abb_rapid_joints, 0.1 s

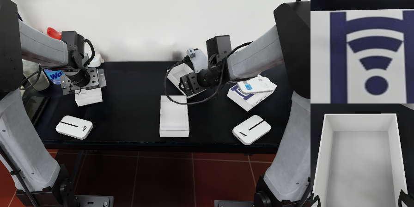R joints 12 107 52 7 -15 -15, 424 -91 28, 57 40 -72, 55 -83 -2, 81. L joints 5 105 58 -15 -6 -10, 409 284 19, 46 14 -88, 29 -96 0, 97. Camera -94 -8 519, 65 6 -76, 4 -100 -4
T_ROB_R: MoveAbsJ [12.3,106.6,52.0,6.5,-15.1,-14.9], vmax, fine, tool0;
T_ROB_R: g_MoveTo 81.0;
T_ROB_L: MoveAbsJ [5.1,104.7,57.9,-15.1,-5.9,-10.3], vmax, fine, tool0;
T_ROB_L: g_MoveTo 97.3;

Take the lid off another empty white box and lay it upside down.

T_ROB_R: g_MoveTo 74.9;
T_ROB_L: g_MoveTo 98.2;
